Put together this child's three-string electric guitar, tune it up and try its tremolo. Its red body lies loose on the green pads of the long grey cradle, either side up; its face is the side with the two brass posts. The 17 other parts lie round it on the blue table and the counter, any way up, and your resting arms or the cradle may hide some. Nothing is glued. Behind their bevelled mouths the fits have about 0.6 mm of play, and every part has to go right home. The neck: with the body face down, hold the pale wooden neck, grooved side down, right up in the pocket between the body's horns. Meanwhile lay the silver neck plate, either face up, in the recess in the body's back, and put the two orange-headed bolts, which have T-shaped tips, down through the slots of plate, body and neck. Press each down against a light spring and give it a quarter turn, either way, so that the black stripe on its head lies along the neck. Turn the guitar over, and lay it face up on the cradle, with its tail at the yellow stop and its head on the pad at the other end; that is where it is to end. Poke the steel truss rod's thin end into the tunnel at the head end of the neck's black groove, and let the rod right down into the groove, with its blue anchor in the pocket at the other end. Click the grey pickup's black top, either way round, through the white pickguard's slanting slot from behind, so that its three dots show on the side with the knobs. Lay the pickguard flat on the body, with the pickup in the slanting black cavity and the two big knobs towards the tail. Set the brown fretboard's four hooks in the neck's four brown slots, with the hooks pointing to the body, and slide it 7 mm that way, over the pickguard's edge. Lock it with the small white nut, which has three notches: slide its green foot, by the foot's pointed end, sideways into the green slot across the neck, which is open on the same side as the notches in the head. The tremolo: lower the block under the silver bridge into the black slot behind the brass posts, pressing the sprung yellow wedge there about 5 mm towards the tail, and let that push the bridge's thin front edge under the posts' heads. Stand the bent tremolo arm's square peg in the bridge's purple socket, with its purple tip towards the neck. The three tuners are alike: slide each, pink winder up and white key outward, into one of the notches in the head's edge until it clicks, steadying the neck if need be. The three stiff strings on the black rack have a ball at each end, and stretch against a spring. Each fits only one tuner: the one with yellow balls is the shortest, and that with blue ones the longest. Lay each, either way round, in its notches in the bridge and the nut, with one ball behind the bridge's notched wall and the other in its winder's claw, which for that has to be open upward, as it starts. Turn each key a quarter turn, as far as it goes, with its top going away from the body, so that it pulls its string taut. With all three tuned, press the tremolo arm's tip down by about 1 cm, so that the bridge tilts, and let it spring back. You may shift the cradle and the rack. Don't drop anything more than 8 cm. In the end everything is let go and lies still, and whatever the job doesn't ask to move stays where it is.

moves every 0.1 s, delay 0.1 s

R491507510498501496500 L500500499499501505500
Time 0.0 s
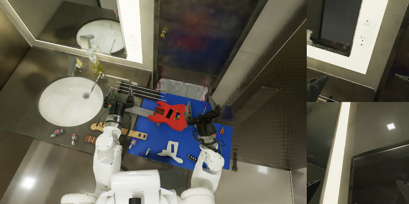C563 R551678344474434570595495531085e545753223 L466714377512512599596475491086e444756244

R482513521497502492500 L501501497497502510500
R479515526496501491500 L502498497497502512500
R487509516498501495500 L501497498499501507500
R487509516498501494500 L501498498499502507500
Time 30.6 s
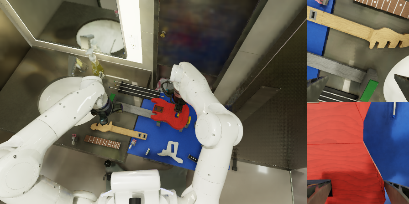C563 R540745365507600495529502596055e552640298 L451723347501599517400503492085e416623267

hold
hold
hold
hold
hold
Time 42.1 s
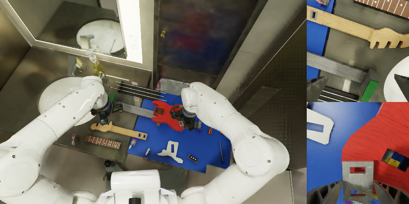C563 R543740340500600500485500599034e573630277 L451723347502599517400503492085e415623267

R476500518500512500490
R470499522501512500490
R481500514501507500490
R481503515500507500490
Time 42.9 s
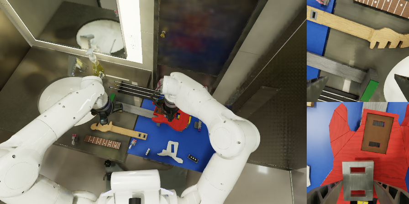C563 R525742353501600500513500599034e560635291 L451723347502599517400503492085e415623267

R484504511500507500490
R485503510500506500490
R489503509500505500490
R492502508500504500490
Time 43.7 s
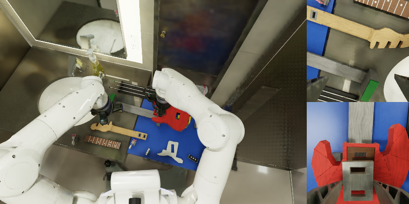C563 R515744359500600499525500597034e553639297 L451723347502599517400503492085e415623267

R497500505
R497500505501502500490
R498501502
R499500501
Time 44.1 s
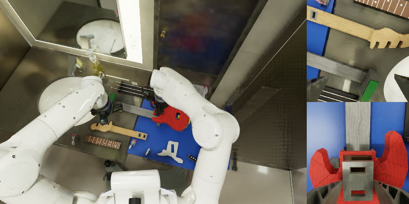C563 R514744360500600500528500596034e549639298 L451723347502599517400503492085e415623267

hold
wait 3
R500503499
R500505499
R500507499
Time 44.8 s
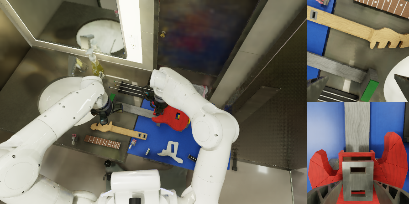C563 R514745361500600500528500596034e549640298 L451723347502599517400503492085e415623267

R499507500
R500505500e492499500
R500502500e492497499
R502499502
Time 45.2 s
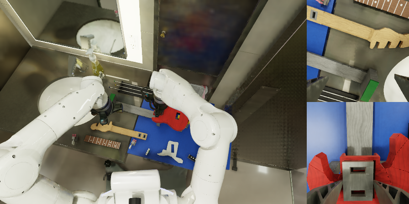C563 R513747360500600499529501596034e548640298 L451723347502599517400503492085e415623267

hold
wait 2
R501502500
R501504500
R500503499
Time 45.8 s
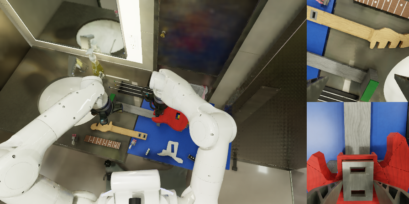C563 R513747361500600500528500596034e547640298 L451723347502599517400503492085e415623267

hold
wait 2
R500501499500500499514
R500501500500500499511
R500500500500500500509
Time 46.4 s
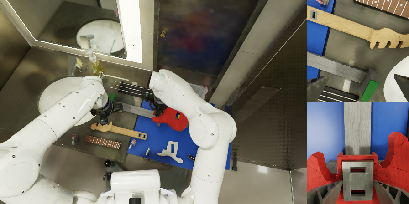C563 R513748360500600500528500596039e547640298 L451723347502599517400503492085e415623267

hold
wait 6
R500488500
R501477499
R513478497501492500500
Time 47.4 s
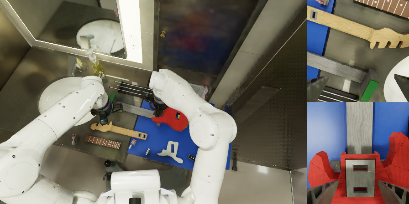C563 R513745360500600500528500596044e548639297 L451723347502599517400503492085e415623267

R525486493500485499500
R533495489499483499500
R533499488500483500500
R533500487500483500495
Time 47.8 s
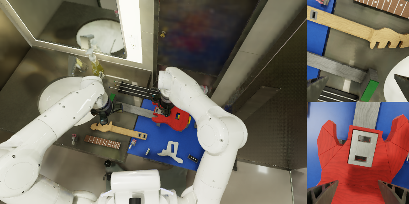C563 R523740357500600500507499600044e553634292 L451723347502599517400503492085e415623267

R532500487499482500495
R532501488499482500495
R533502488500482500500
R532504487500482500500
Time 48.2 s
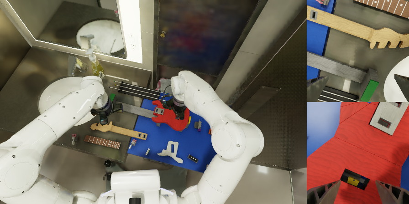C563 R536741353500600500480500598038e562632287 L451723347502599517400503492085e415623267

R532505488500483500500
R532506488500483500500
R532506488500482500500e526506488
R532508488500482500500e527508488
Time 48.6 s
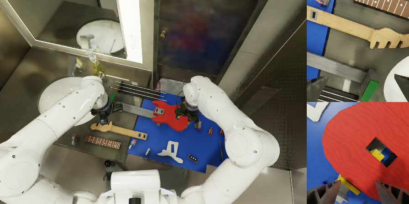C563 R550743348500600500455500589038e571632282 L451723347502599517400503492085e415623267

R531509488499483500500
R531511489499483500500
R532512489500482500500
R532513488500482500500
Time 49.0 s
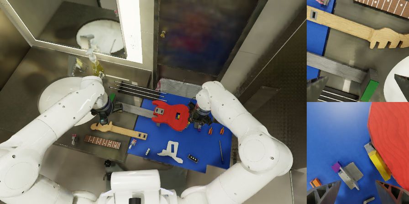C563 R563747344501600500432501574038e580636277 L451723347502599517400503492085e415623267

R531513488500483501500
R518508493500490501500
R515507494500492500500
R518507494500489500500
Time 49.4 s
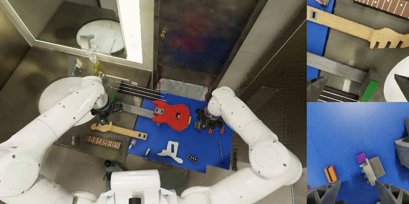C563 R574751340500600500419500558038e588639273 L451723347502599517400503492085e415623267

R520509492500490500500e519515489
R511505497500494500500e513511493
R507504498500495501500
R509504498500494500500
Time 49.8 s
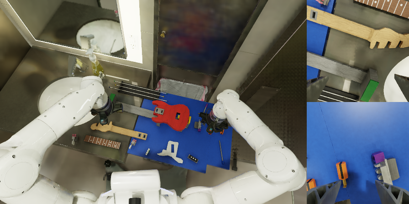C563 R580754338500600500412500547038e593644270 L451723347502599517400503492085e415623267

R510505496500495500500
R508503498501496500500
R507503498500497500500
R505502498500497501500
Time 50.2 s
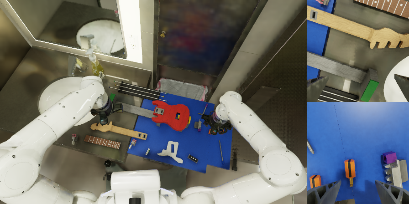C563 R583755337501600500409501541038e596646268 L451723347502599517400503492085e415623267

R506502499500497500500
R506503499500497500500
R506502499500497500500
R503502499
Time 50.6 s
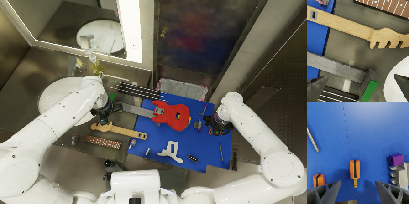C563 R586756336500600500407500537038e597647267 L451723347502599517400503492085e415623267

hold
hold
hold
R502510500
R502517500
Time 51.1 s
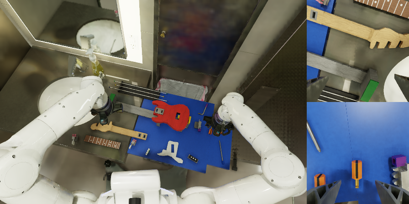C563 R586757336500600500407500536038e598648267 L451723347502599517400503492085e415623267

R501518499
R500514500
R500511500
R500510500
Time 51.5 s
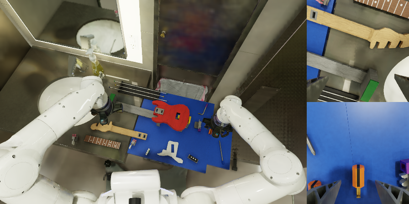C563 R587763336500600500407500536038e599651268 L451723347502599517400503492085e415623267

R501507500
R501506500
R500506501
R500506501
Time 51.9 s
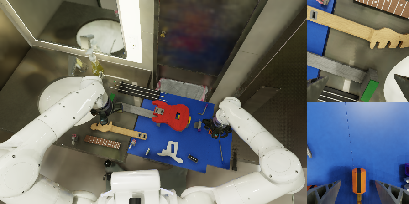C563 R587766336500600500407500536038e599653269 L451723347502599517400503492085e415623267

R500506501
R500505501
R500503500
hold
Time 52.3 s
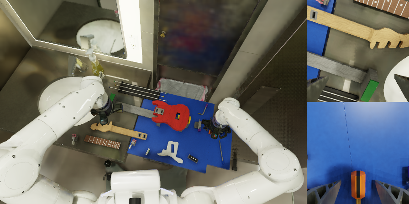C563 R587768336500600500407500536038e600653270 L451723347502599517400503492085e415623267

hold
hold
R501500501501500500463
R500500500500500500463
R499500500500500500478
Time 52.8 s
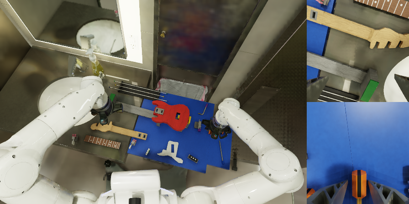C563 R587768336500600500407500536019e600654270 L451723347502599517400503492085e415623267

R500500500500500500486
R501500500500500500486
R501500500500500500486
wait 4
R497486501500501501490 L512501503502499493486
R493471502 L524503505503498485486
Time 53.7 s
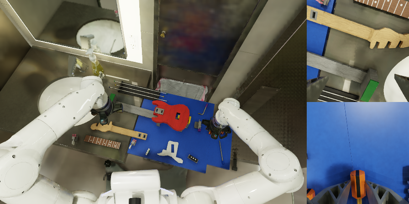C563 R587767336500600500407500536015e599653270 L452723348503598518401505491082e414624267

R495474504 L519503502501499488492
R486481506500503502490 L515503501501500491485
R476483507498507504490 L519502503502500489485
R472480513499507503490 L520504503501499488492e479515504
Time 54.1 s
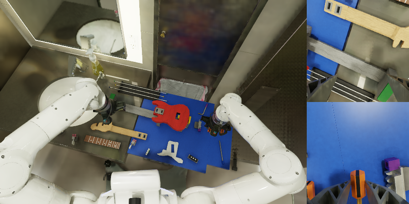C563 R581758337496600499408497540015e597648269 L460723350520596521403523490062e408627267

R484488508500504501490 L513503501501499493500e486511504
R483489507499504502490 L514503501501500493487
R476485508498507503490 L518502502501500489487
R471481513499507503490e488493510 L519503503501499488493
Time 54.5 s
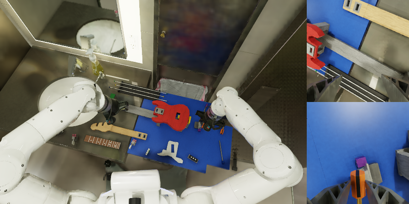C563 R572752340492600498412494548015e592644273 L466724351533591524407536490049e402631268

R482489508499504502490e495499505 L513503501501499492500
R481490508499505503490 L514502501501500492490
R475487509498507503490 L518502502501500490490
R470483512499507504490 L520503502501499488495
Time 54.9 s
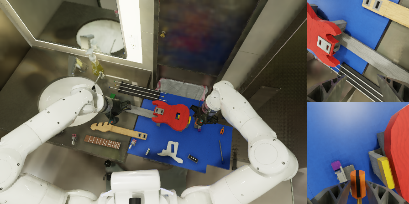C563 R562746344487599497417491555015e588642276 L473724353545585526413549489039e397636269

R481490508499504502490 L513503501500499492500
R481491508498505502490 L513503501500500492494
R473489510497507503490 L518501503501500489494
R468487513498507504490 L519503503501499488500
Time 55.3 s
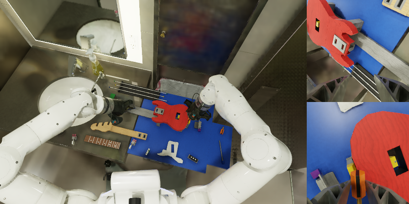C563 R552741348482598496423488562015e582640280 L479725354557578528422561489033e394640271

R480492508499505502490e494501508 L513503501500500493500
R480494507498505502490 L514503500500500492500
R472492509497507504490 L518501503501500489500e492517508
R467491513497507504490 L519504502500500488500
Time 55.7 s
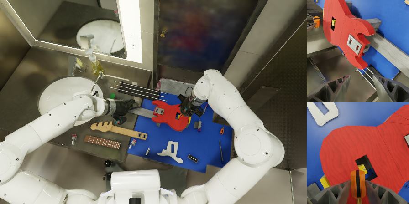C563 R541737351477597495429487569015e578639284 L486725355567568529431572490031e391645273

R480494509498505503490 L514502501500500492500
R479496508498505503490 L513502502501499492500
R472495510496507503490 L518501503501500489500
R467494511496507504490 L518504501500500489500
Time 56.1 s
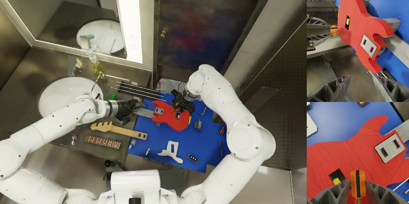C563 R531734356471596494437486576015e573640288 L492726357576558531442581490031e389650276

R478496508498505503490 L512502503500500493500
R483497506498504502490 L510501502500500494500
R482497506498504502490 L510500503501500493500
R483497506498503502490 L509502502500500494500
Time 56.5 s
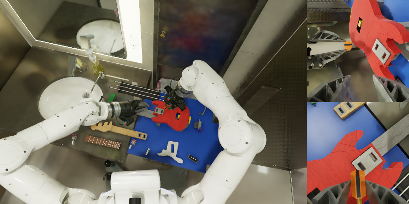C563 R521733359466594493443486581015e569641293 L498727357582548531452587491031e389655280

R487498504498503501490 L507502502500500495500
R489498503498503501490 L506500502501500496500
R490498502 L505501501
R492499502499501501490 L505500501500500498500
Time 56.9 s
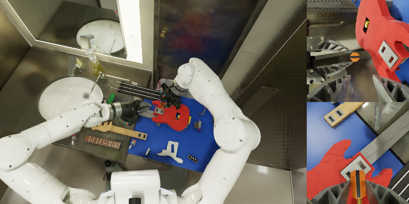C563 R516731361464593492447487584015e566642295 L500727358585543531458590491031e390657282

R493499501 L504500501
R494500501499502501490 L503501502500500498500
R493499501 L504500502500500497500
R493499501499501501490 L503501501
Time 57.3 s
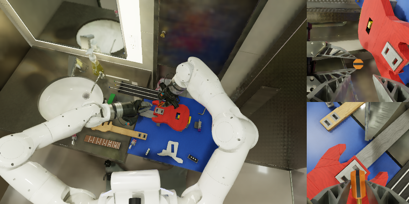C563 R514731362463593492449487585015e565643296 L502727358586540531461592491031e390658283

R495499501 L502500501
R498501500
Le498504500
R498500498 Le497504499
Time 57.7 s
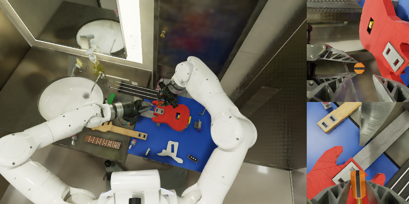C563 R512731362462592492449487585015e564643296 L503727359587539531462592491031e390659284

R499500499
hold
hold
hold
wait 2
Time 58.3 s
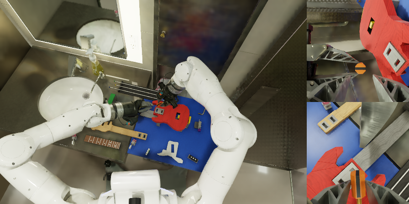C563 R512731362462592492449487585015e564643296 L503727359587539531462592491031e390660284

L507503502
L513505504
L514504503501500500500
L511503503
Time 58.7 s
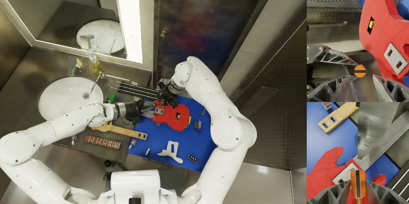C563 R512731362462592492449487585015e564643296 L506729360586539531461592491031e392660286

L510503502
L508502502
L505501502
L505501502
